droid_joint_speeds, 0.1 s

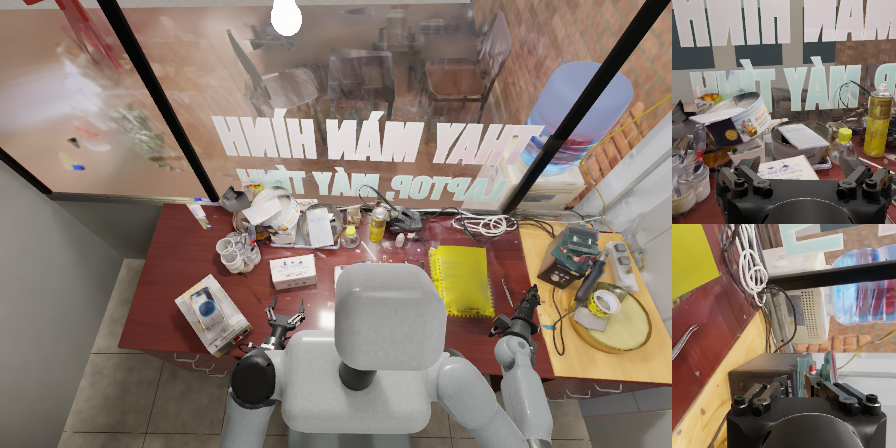R joints 60 -53 -116 113 -28 -24 4, 346 -641 224, 79 -54 -30, 23 -20 95, 21. L joints 125 -75 -37 -137 -9 -3 2, 297 211 239, 95 -16 -26, -17 -99 -1, 89. Camera -120 22 1423, 52 3 -86, 2 -100 -2

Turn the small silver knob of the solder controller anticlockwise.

[0.98, -0.47, -0.80, -0.33, -1.03, 0.25, -0.48, 0.77, 0.00, 0.00, 0.00, 0.00, 0.00, 0.00, 0.00, 0.00]
